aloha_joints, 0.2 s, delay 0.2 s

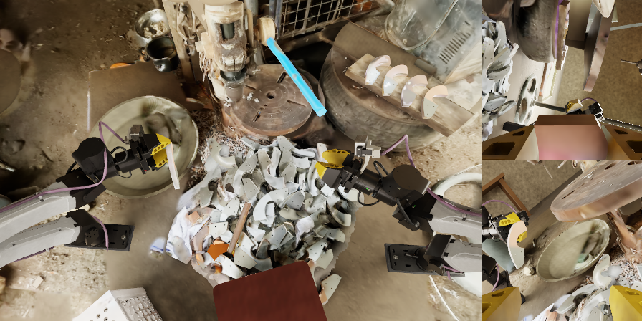R joints 56 72 27 42 -7 32, 205 -165 377, 47 88 -5, 74 -42 -53, 55. L joints -34 57 20 25 25 -95, 233 260 351, 50 -85 -17, 23 -6 97, 39. Camera -81 0 1021, 39 7 -92, 7 -100 -4
[-0.587, 0.987, 0.357, 0.439, 0.442, -1.653, 0.41, 0.970, 1.252, 0.472, 0.734, -0.114, 0.559, 0.58]

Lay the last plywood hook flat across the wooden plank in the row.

[-1.141, 1.246, 0.415, 1.211, -0.209, -1.830, 0.00, 1.159, 1.682, 0.673, 1.293, -0.267, 0.589, 0.59]
